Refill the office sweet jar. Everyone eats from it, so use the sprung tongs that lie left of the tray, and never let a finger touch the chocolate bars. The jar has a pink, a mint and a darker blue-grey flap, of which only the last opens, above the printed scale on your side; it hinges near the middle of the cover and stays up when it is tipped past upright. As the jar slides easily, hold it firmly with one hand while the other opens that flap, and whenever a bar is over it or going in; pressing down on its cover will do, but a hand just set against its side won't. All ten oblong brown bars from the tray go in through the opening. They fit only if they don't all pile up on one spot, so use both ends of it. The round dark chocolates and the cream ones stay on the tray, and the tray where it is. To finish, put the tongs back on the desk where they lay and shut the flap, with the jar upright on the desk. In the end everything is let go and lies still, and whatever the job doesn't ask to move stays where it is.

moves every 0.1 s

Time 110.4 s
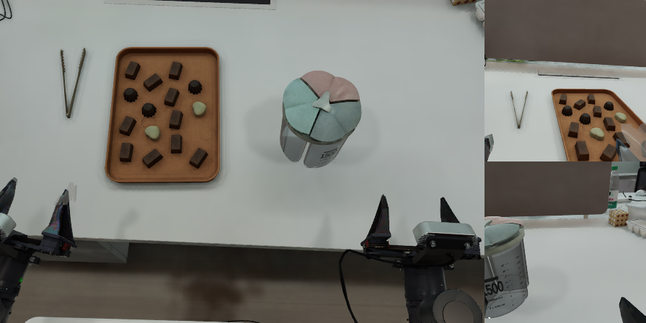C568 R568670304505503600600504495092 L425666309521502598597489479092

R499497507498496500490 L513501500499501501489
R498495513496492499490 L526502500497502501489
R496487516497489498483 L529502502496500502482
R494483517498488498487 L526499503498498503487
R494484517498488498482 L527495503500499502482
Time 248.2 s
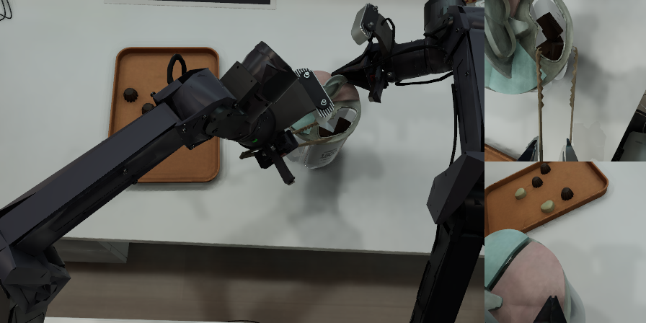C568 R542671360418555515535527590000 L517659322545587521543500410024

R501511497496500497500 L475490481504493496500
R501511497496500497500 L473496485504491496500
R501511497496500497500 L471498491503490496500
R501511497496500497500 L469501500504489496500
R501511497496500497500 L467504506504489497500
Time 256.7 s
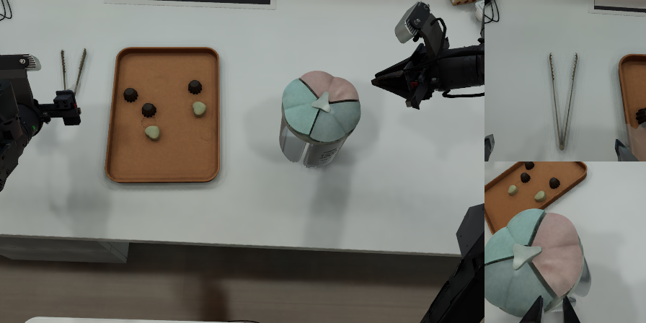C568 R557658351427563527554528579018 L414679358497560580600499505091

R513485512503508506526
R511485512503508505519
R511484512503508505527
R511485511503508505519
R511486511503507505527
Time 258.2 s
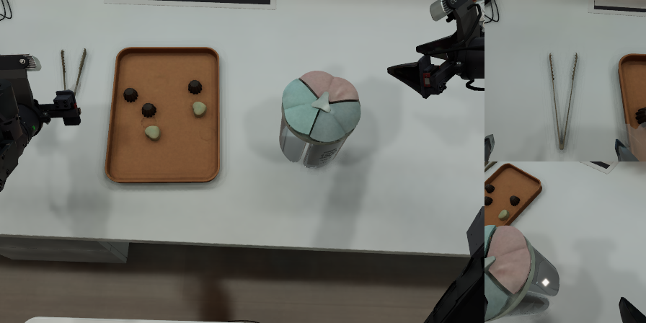C568 R568656359435562543571529564091 L414679358497560580600499505091

R498486501504500504500
R498485501504500504500
R498485501504500504500
R497487501504499504500
R498491501503499502500
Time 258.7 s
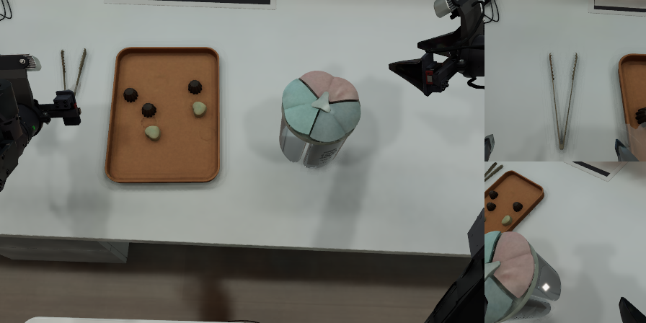C568 R568654359433560545570530565091 L414679358497560580600499505091

R499496500
hold
hold
hold
hold
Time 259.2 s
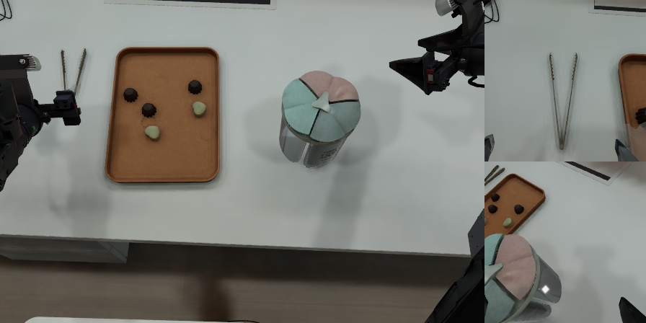C568 R568653359433558545570529566091 L414679358497560580600499505091

hold
hold
hold
hold
hold
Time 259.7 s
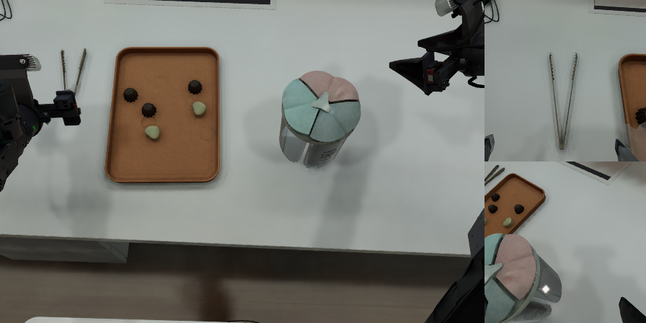C568 R568653359433558545570529566091 L414679358497560580600499505091

hold
hold
hold
hold
hold
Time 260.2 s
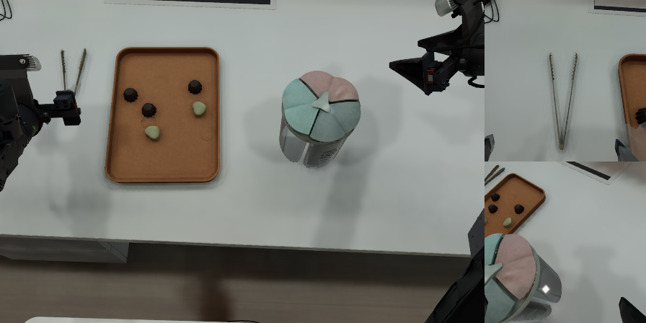C568 R568653359433558545570529566091 L414679358497560580600499505091

done
